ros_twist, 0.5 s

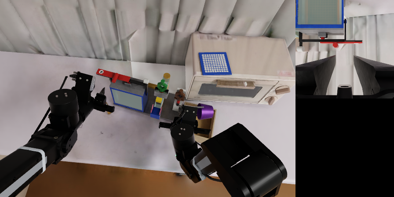R 386 -110 96, 92 -4 -39, 7 99 7, 7. L 395 182 219, 88 -21 -43, 23 97 0, 34. Camera 38 2 822, 48 3 -87, 6 -100 0

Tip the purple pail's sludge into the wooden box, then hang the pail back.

right_twist: {linear: {x: -0.001, y: -0.001, z: 0.001}, angular: {x: 0.02, y: 0.00, z: 0.00}}
right_gripper: {position: 0.000}
left_twist: {linear: {x: 0.000, y: 0.000, z: 0.000}, angular: {x: 0.00, y: 0.00, z: 0.00}}
left_gripper: {position: 0.034}
